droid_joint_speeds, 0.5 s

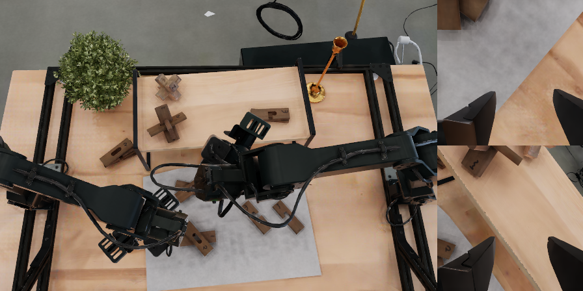R joints 7 116 107 -59 42 24, 68 7 207, 65 33 -68, 73 -53 43, 42. L joints -16 97 66 -60 0 31, -87 185 73, 0 3 -100, -68 73 2, 45. Camera -201 26 926, 35 -2 -94, -2 -100 1

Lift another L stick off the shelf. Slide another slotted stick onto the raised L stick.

[-0.11, -0.14, -0.07, -0.14, -0.26, -0.40, 0.46, 0.04, 0.17, 0.18, -0.01, 0.00, 0.04, 0.42]
